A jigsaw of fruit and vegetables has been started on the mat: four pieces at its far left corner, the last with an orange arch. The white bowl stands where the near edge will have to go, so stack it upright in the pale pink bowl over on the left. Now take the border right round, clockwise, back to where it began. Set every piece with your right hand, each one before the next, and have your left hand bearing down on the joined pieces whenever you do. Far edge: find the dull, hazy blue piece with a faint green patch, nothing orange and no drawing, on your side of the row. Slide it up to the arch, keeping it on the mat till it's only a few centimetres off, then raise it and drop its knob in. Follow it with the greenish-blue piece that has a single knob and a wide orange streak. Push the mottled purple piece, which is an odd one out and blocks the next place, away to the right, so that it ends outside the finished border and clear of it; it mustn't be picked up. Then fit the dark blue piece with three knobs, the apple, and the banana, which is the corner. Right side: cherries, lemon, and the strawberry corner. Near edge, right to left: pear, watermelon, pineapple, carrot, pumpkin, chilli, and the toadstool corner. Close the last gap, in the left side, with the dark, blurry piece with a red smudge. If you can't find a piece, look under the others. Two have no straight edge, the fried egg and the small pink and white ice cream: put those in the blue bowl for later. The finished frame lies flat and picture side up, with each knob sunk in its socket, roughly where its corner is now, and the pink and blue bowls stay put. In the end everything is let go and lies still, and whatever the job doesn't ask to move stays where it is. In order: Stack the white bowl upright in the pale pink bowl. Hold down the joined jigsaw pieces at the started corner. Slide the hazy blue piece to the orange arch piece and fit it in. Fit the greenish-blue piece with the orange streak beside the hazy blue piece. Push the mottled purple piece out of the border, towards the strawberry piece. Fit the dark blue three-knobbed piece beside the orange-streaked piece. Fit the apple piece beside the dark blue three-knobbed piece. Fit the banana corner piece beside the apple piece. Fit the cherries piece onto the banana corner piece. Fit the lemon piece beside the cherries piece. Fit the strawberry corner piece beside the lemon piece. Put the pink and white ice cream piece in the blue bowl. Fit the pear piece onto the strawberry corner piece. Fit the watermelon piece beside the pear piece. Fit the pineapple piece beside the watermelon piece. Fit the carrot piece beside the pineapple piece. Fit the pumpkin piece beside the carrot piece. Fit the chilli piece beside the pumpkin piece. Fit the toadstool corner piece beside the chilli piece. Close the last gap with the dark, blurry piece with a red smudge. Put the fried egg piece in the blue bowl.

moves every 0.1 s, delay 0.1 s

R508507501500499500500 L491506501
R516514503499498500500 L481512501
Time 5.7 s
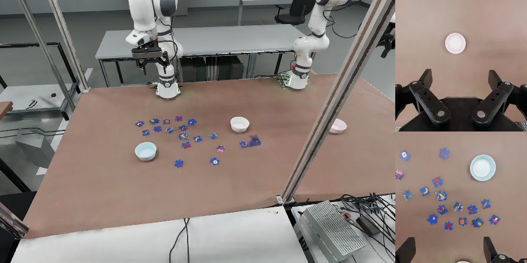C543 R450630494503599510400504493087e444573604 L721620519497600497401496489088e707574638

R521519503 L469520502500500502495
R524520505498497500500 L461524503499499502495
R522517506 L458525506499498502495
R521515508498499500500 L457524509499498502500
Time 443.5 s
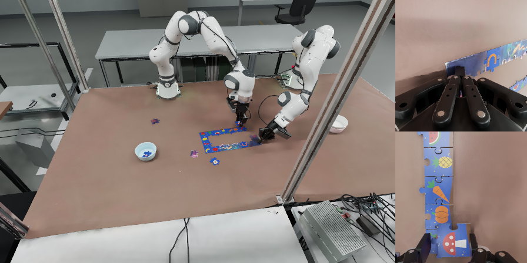C543 R570736527498600498478501597053e495599589 L593741492443582491419443488000e681625581

R533507495502503497490 L500505499
R530507495503502497490 L500505500
R528506496503502497490 L500505499
R526505497503501497490 L500505499
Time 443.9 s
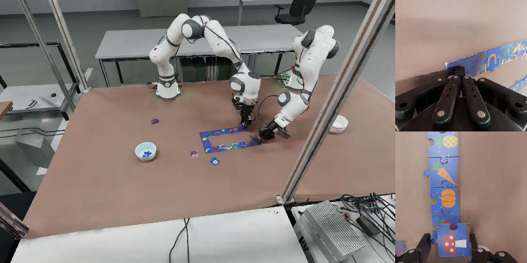C543 R577738525497600498480502598053e500604587 L593741492443582491419443488000e681625581

R522503499503501497490 L500505499
R520503501503501497490 L500505499
R519502502503502497490 L500505500
R520502502503502497490 L500505499
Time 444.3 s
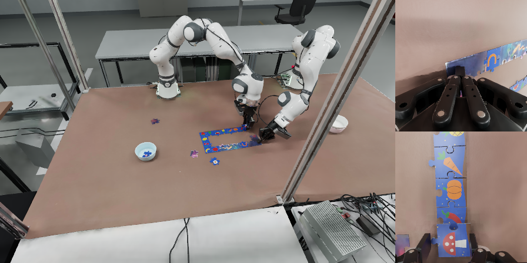C543 R580739524497600498480502598053e502607586 L593741492443582491419443488000e681625581

R520502501503501497490 L500505500
R519502501503501496490 L500505499
R517502501503501496490 L500505499
R514501503503501496490 L500505499
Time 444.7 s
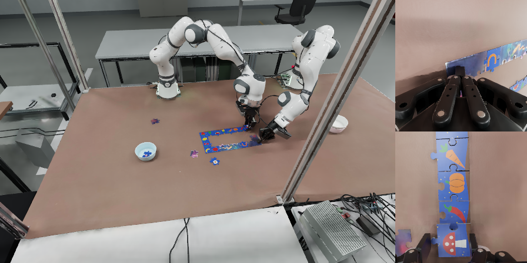C543 R582740523497600498480502598053e503609586 L593741492443582491419443488000e681625581

R512500504503501497490 L500505499
R511499504503501497490 L500505500
R511499504503501497490 L500505499
R511499504503501496490 L500505499
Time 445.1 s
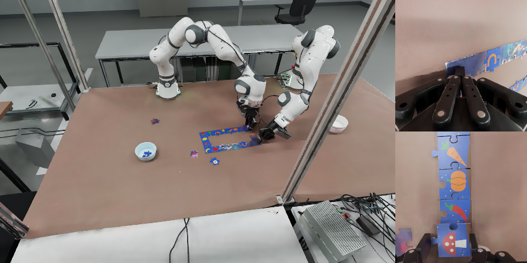C543 R583740523497600498480502598053e503610586 L593741492443582491419443488000e681625581

R509500504503501497490 L500505499
R506500502502500498490 L500505500
R503500500 L500505499
L500505499
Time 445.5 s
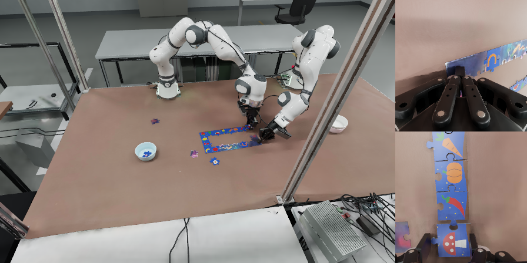C543 R586740524499600499482501598053e504610585 L593741492443582491419443488000e681625581

L500505499
L500505499
L500505500
L500505500
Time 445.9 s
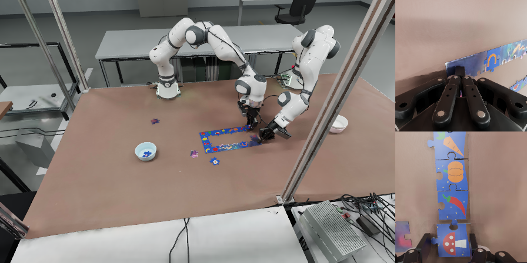C543 R586740524500600500482500598053e504611585 L593741492443582491419443488000e681625581

L500505499
L500505500
L500505499
L500505499
L500505500
R499502500 L500505499
R499504500 L500505499
R499507500 L500505499
R500509500 L500505500
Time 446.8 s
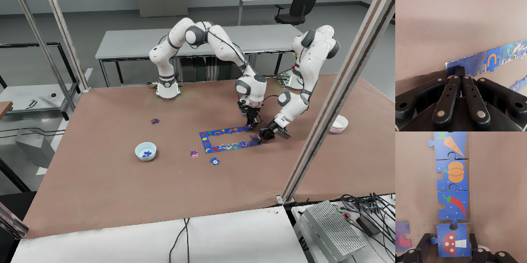C543 R586740524500600500481500598053e504611585 L593741492443582491419443488000e681625581

R500508500 L500505499
R501505499 L500505499
R502503499 L500505500
R503502498 L500505500
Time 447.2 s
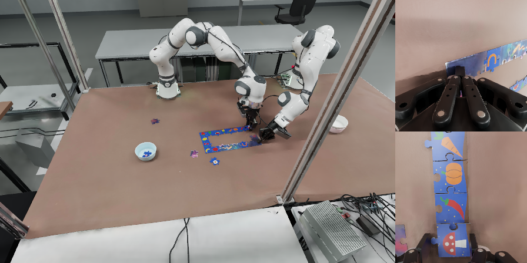C543 R585742524499600501481499598053e504612585 L593741492443582491419443488000e681625581

R503502498 L500505499
R502502498 L500505500
R502502499 L500505500
R502501499 L500505499
L500505499
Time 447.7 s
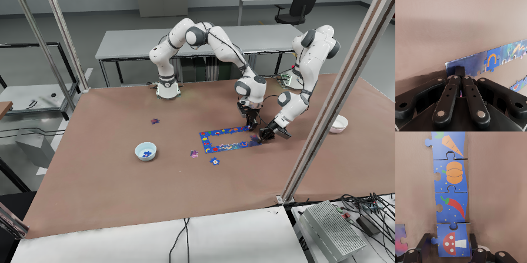C543 R585742524499600501481499598053e504612584 L593741492443582491419443488000e681625581

L500505500
L500505500
L500505499
L500505499
L500505499
L500505499
L500505500
L500505499
L500505499
L500505499
L500505500
L500505500
L500505499
L500505499
R499500500 L500505499
L500505500
L500505499
L500505499
L500505500
L500505499
L500505499
L500505499
L500505499
L500505500
L500505499
L500505499
L500505500
L500505500
L500505499
L500505499
L500505500
L500505500
L500505499
L500505499
R499501501 L500505500
R499502501 L500505499
R499503500 L500505499
R499504500 L500505499
R500503500 L500505499
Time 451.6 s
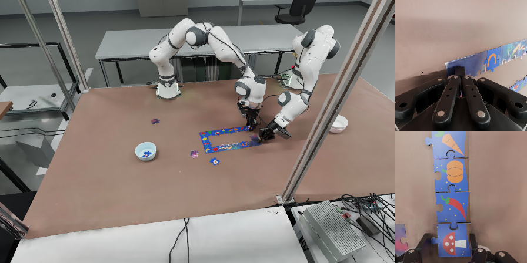C543 R586743524499600500481500598053e504612584 L593741492443582491419443488000e681625581

R500503500 L500505499
R500502500 L500505499
L500505499
L500505499
L500505499
L500505499
L500505499
L500505500
L500505499
L500505500
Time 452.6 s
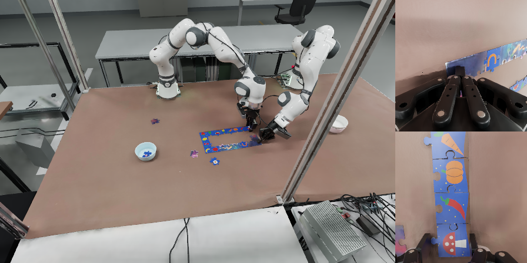C543 R585743524500600500481500598053e504612584 L593741492443582491419443488000e681625581

L500505499
L500505499
L500505500
L500505500
L500505500
R500500500500499500490 L500505499
L500505500
L500505499
L500505499
L500505500
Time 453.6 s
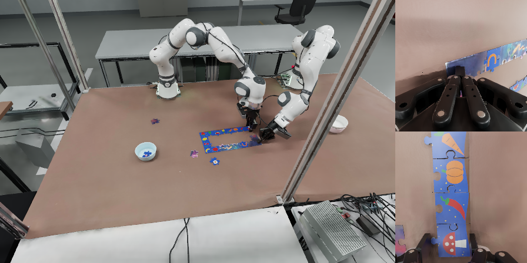C543 R585743524500600500481500598053e504612584 L593741492443582491419443488000e681625581

L500505499
L500505499
L500505499
L500505499
R500500500500500500514 L500505499
R500500500500499500509 L500505499
R500500500500500500509 L500505499
L500505499
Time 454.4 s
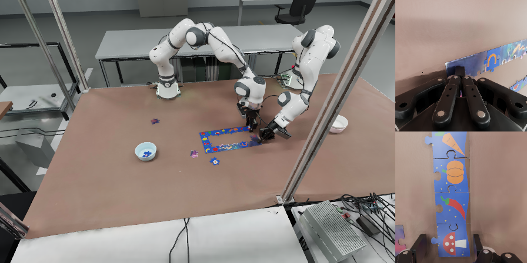C543 R586743524500600500480500598063e504612584 L593741492443582491419443488000e681625581

L500505500
L500505499
L500505499
L500505499
L500505499
L500505499
R493490501500498500500 L500505500
R487480502500496500500 L500505499
R472477504500491500500 L500505499
R458477506500487500500 L500505500
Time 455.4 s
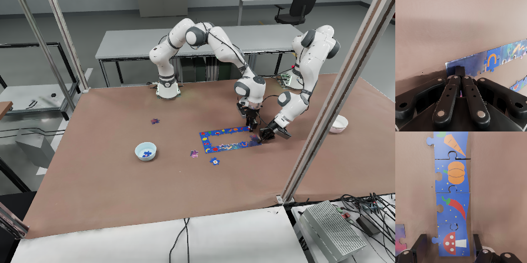C543 R585742524500600500478500598062e503611585 L593741492443582491419443488000e681625581

R448479507501485500500 L500505499
R442484509501484500500 L500505499
R441487511501483500500 L500505499
R443490513500483500500 L500505500
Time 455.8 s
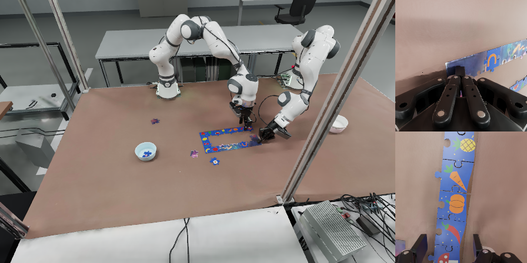C543 R573739524500600500465500594062e497603585 L593741492443582491419443488000e681625581

R459491513500487500500 L500505499
R460491513500487500500 L500505500
R458491512500485500500 L500505499
R452492511499483500500 L500505499
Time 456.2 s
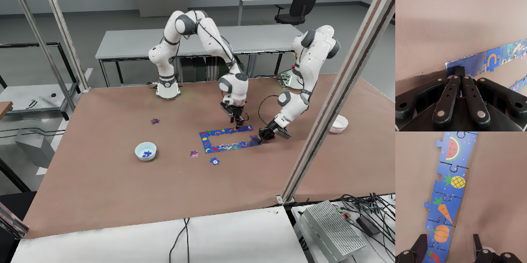C543 R560738526500600501453499588062e491596586 L593741492443582491419443488000e681625581

R462491508499487501500 L500505499
R460490509499487501500 L500505499
R459490510500485500500 L500505500
R454491511500483500500 L500505499
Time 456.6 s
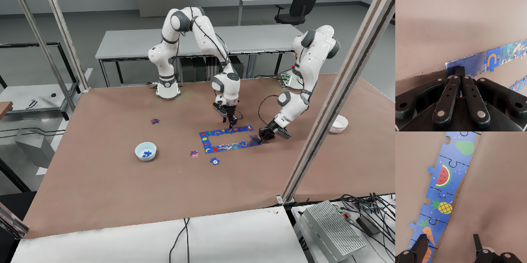C543 R548739527500600501442499582062e486592586 L593741492443582491419443488000e681625581

R463491509499487500500 L500505499
R461490508499487500500 L500505499
R459490509499485500500 L500505500
R454490510499483500500 L500505499
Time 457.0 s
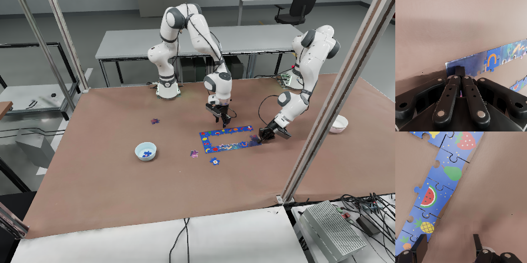C543 R537739529500600501433499574062e480588587 L593741492443582491419443488000e681625581

R464490508499487500500 L500505499
R462490509499487500500 L500505499
R461490509499485500500 L500505499
R455490510499483500500 L500505499
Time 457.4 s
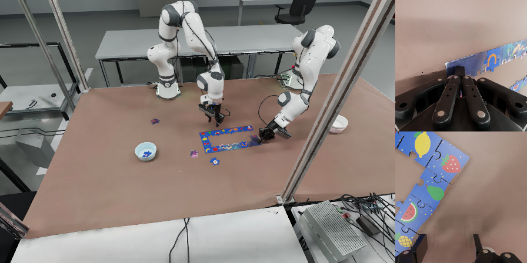C543 R526739530500600501424499565062e475585588 L593741492443582491419443488000e681625581

R465490508499487500500 L500505499
R463490508499486500500 L500505500
R461490509499485499500 L500505500
R455490509499483499500 L500505499
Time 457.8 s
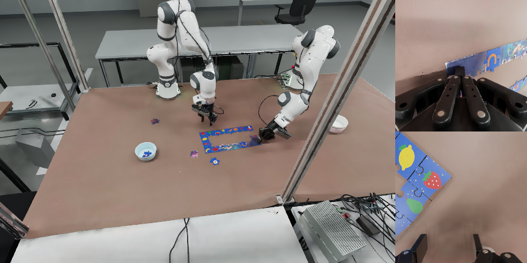C543 R514739531499600501416499554062e470582589 L593741492443582491419443488000e681625581

R465490508499487500500 L500505499
R464490508499487500500 L500505500
R464489509499485499500 L500505499
R457490509499483499500 L500505499
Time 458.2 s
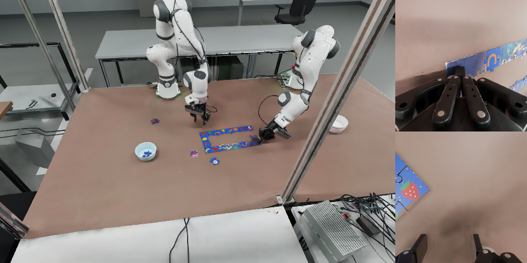C543 R503739533499600501410499543062e465580590 L593741492443582491419443488000e681625581

R467490508499488499500 L500505499
R465490508499488499500 L500505500
R464490508499486499500 L500505499
R458490509499484499500 L500505500
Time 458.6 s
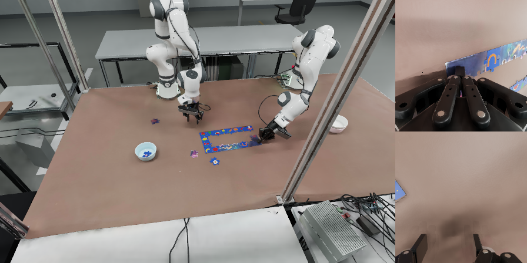C543 R491739534499600501405499531062e460578592 L593741492443582491419443488000e681625581

R468491507499488499500 L500505499
R465490507498488499500 L500505499
R463490507498487499500 L500505500
R456490508499485499500 L500505499
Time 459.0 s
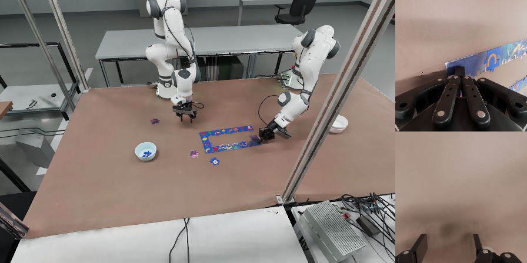C543 R480739536499600501402499518062e456577593 L593741492443582491419443488000e681625581

R466490506499489499500 L500505500
R465490506499488499500 L500505499
R463490506498487499500 L500505499
R457491507498485499500 L500505500
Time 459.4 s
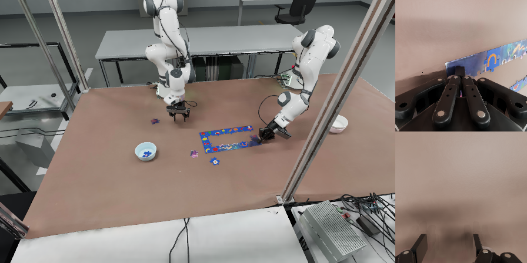C543 R469738537499600501400499505062e452576595 L593741492443582491419443488000e681625581

R467491506499489499500 L500505500
R465491506499488499500 L500505499
R464491506499487499500 L500505499
R457491507498485499500 L500505500
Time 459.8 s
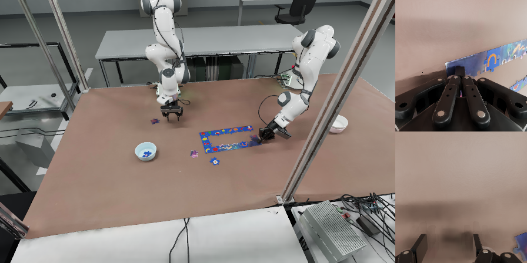C543 R458738538499600502400500492062e449575596 L593741492443582491419443488000e681625581

R467491505498489499500 L500505499
R466493506498488499504 L500505499
R466494506498487499500 L500505499
R464495506499486499500 L500505499
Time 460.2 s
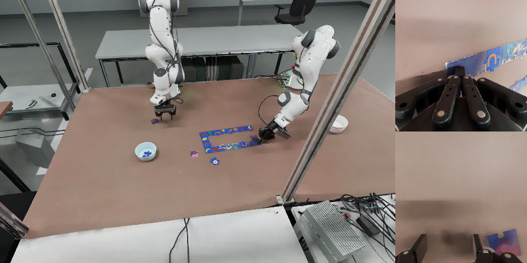C543 R446738540500600501402500480064e446575597 L593741492443582491419443488000e681625581

R471495505499489499500 L500505499
R475496504499491499500 L500505500
R479498503498492499500 L500505500
R481499503498492499500 L500505499
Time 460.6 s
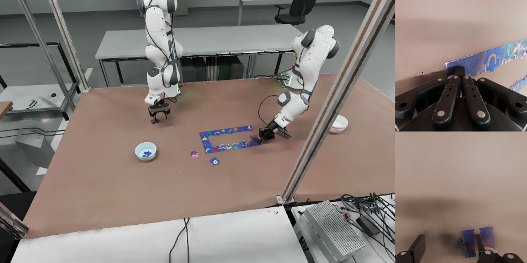C543 R437739541500600501405500470066e443575597 L593741492443582491419443488000e681625581

R483501503499493500500 L500505499
R485501503499494500500 L500505499
R489501501500496500500 L500505500
R489502501500496500500 L500505499
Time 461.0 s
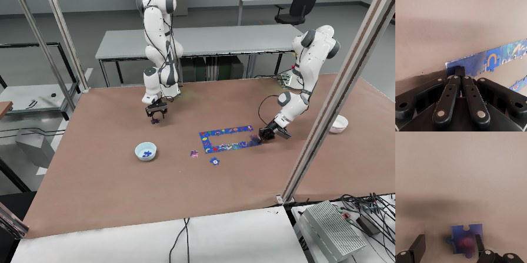C543 R433739542500600500407500464066e442575597 L593741492443582491419443488000e681625581

R489503501500496500500 L500505499
R488504501500496500500 L500505499
R487504501500496500500 L500505499
R488504500500497500500 L500505500
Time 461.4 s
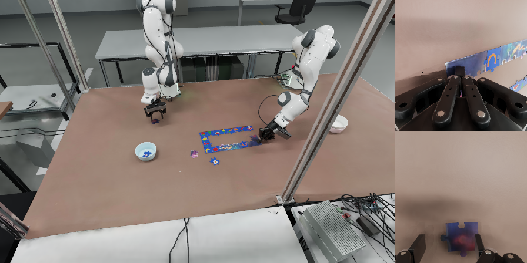C543 R431739542500600500408501461066e442575596 L593741492443582491419443488000e681625581

R492503499 L500505499
R495502498 L500505499
R497501497 L500505500
R498500496 L500505500
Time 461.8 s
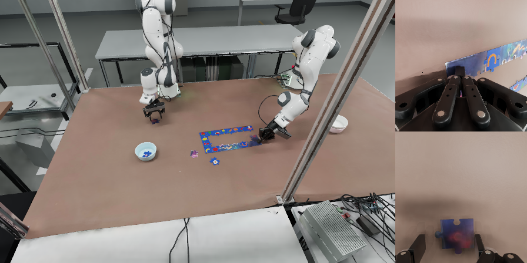C543 R429740543501600500408501460066e442575595 L593741492443582491419443488000e681625581

R498500496 L500505499
R498500496 L500505499
R499500497 L500505499
R499500497 L500505500
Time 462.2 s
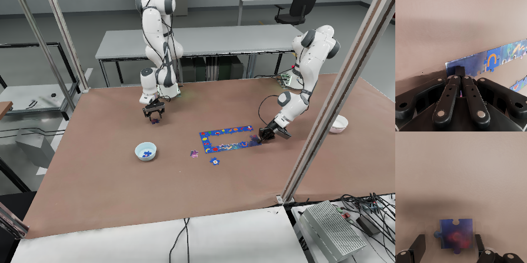C543 R428740543501600500409501459066e441575595 L593741492443582491419443488000e681625581

R500501498 L500505499
L500505500
L500505499
L500505499
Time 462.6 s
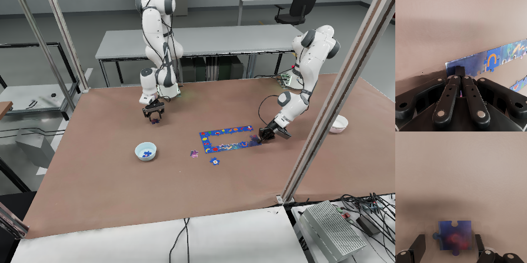C543 R428740542500600500409500459066e441575595 L593741492443582491419443488000e681625581

L500505499
L500505499
L500505500
R500501500 L500505499
R500503500 L500505499
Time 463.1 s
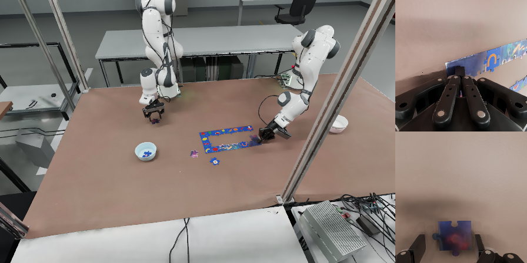C543 R428740542500600500409500459066e442576594 L593741492443582491419443488000e681625581

R500505500 L500505499
R500507500 L500505500
R499508500 L500505499
R499508499 L500505500
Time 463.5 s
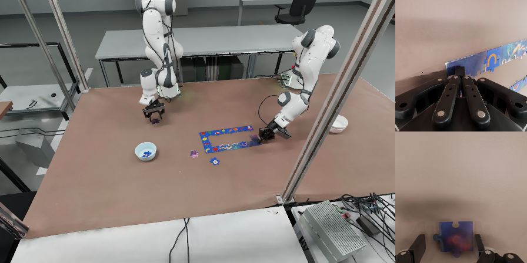C543 R428741542501600500409501459066e442576593 L593741492443582491419443488000e681625581

R499506499 L500505500
R498505499 L500505499
R498503499 L500505500
R498502499 L500505499
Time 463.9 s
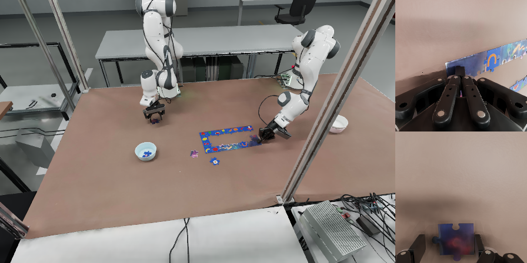C543 R428743543501600501409501459066e442577590 L593741492443582491419443488000e681625581

R499501499 L500505500
L500505499
L500505499
L500505500
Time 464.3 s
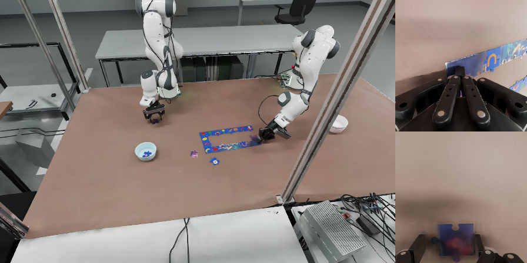C543 R428744543501600501409501459066e442577590 L593741492443582491419443488000e681625581

L500505499
L500505500
L500505499
L500505499
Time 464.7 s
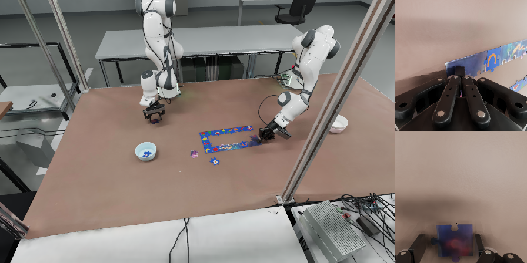C543 R428744542500600500409501459066e442577589 L593741492443582491419443488000e681625581

L500505499
L500505500
R500498500 L500505499
R500496500 L500505500
R500496500 L500505499
R500496500 L500505499
R500497500 L500505500
R500498500 L500505500
R500499500 L500505499
R501500500 L500505499
L500505500
R501501500 L500505500
L500505499
L500505499
L500505499
L500505500
L500505500
L500505499
L500505499
L500505499
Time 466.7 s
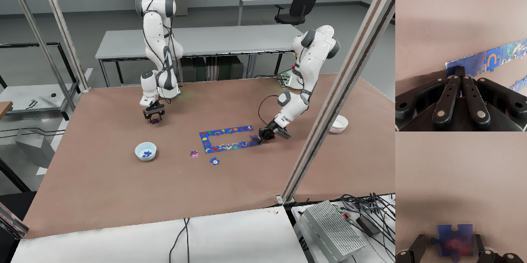C543 R428744542500600500409501459066e442577589 L593741492443582491419443488000e681625581

L500505500
L500505500
L500505499
L500505499
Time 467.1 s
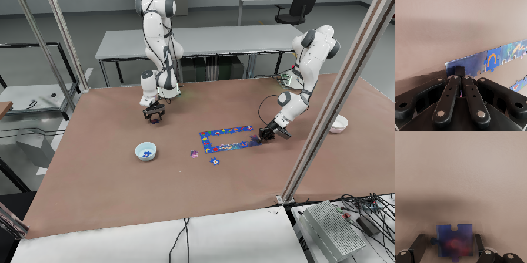C543 R428744542501600500409501459066e442577589 L593741492443582491419443488000e681625581

L500505499
L500505499
L500505499
L500505499
L500505499
R500500499500500500495 L500505499
R500500499500500500495 L500505499
R500500500500500500493 L500505500
L500505499
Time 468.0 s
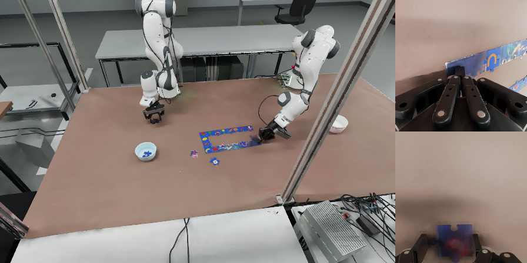C543 R428744542500600500409500459061e442577589 L593741492443582491419443488000e681625581

R500500500500500500495 L500505499
L500505500
R500500500500500500495 L500505499
L500505500
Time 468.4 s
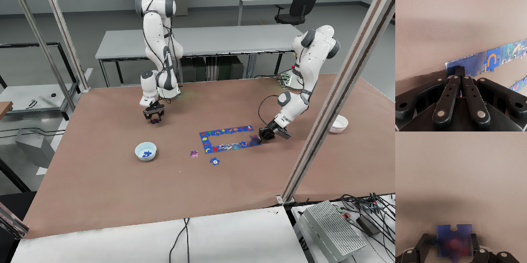C543 R428744542500600500409500459056e442577589 L593741492443582491419443488000e681625581

R500500500500500500489 L500505499
R500500500500500500490 L500505499
R500500500500500500490 L500505500
L500505499
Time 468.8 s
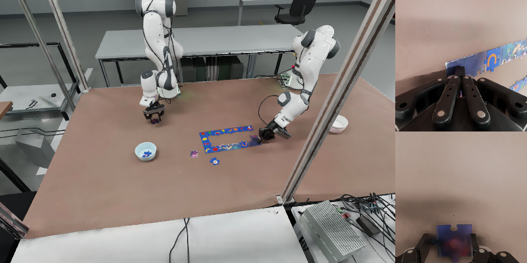C543 R428744542500600500409500459055e442577589 L593741492443582491419443488000e681625581

L500505499
L500505500
L500505499
L500505500
L500505499
L500505499
R505489500500497500490 L500505499
R509479499500495500490 L500505500
R523475497500488500490 L500505500
R538472496500483499490 L500505499
R549477496500479499490 L500505499
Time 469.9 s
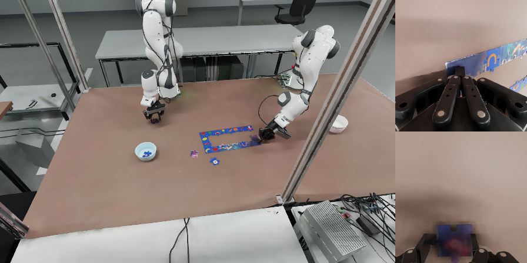C543 R429742541499600500413499451055e443577591 L593741492443582491419443488000e681625581

R553483498500477499490 L500505499
R553488500500476499490 L500505499
R552492501501475499490 L500505499
R549493501501473500490 L500505500
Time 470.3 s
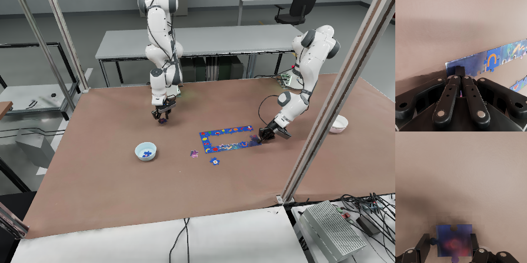C543 R444738538500600499427499432055e445575596 L593741492443582491419443488000e681625581

R547493498501473500490 L500505499
R546493497501473500490 L500505499
R546494496502473500490 L500505500
R546495496502473501490 L500505499
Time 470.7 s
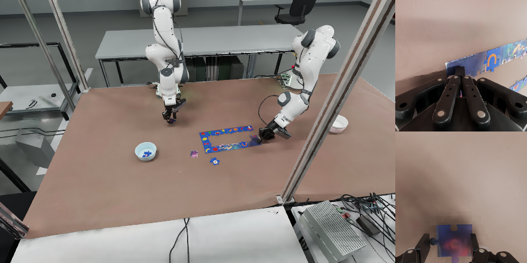C543 R458737536500600499448499414055e449575596 L593741492443582491419443488000e681625581

R546497495502473501490 L500505499
R545499495502473501490 L500505499
R544501495502472501490 L500505500
R544502495502473502490 L500505499
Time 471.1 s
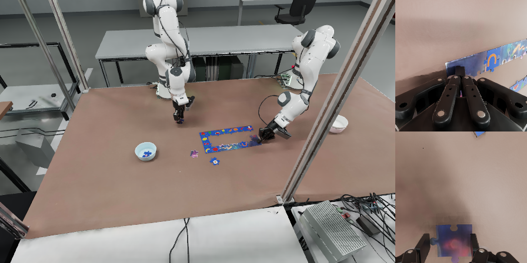C543 R472736534502600498474499404055e453576596 L593741492443582491419443488000e681625581

R544502494502473502490 L500505499
R544502494502473502490 L500505500
R544501494501472502490 L500505499
R543501493501472503490 L500505499
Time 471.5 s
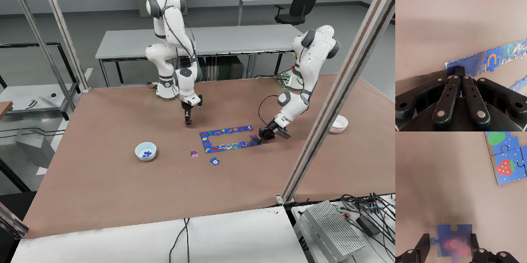C543 R486736532502600499501499400055e457577593 L593741492443582491419443488000e681625581

R543501494501472503490 L500505499
R543501493501473503490 L500505499
R543501493501473503490 L500505499
R542501492501473503490 L500505499
